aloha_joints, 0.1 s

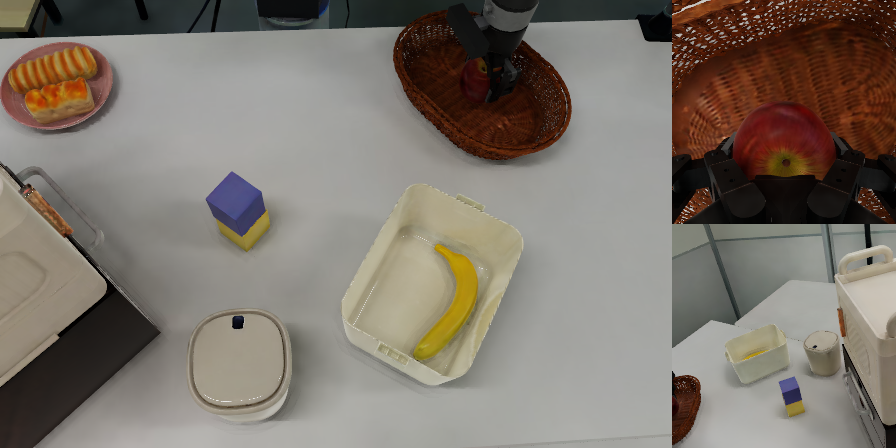R joints -150 -71 114 -133 -90 -263, 389 376 61, 0 1 -100, -92 -38 0, 72. Camera 1063 111 862, -43 1 -90, -2 100 2
[-2.625, -1.244, 1.996, -2.328, -1.569, -4.589, 0.84]

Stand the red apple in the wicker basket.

[-2.628, -1.232, 2.002, -2.344, -1.568, -4.592, 0.38]
